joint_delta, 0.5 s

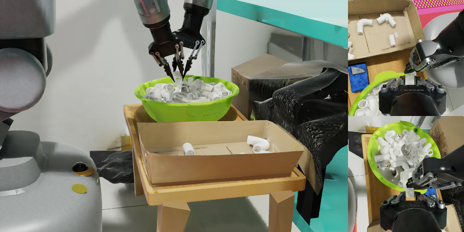R joints 51 72 -109 119 93 -24 27, 399 17 176, 35 29 -89, 94 -17 31, 22. L joints -50 -77 108 -85 -63 23 52, 404 31 175, -27 -11 -96, -93 27 24, 24. Camera 186 -1129 477, 16 93 -33, 98 -17 0

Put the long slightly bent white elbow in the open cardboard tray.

R545416433524410535390481 L467549492438467553431507
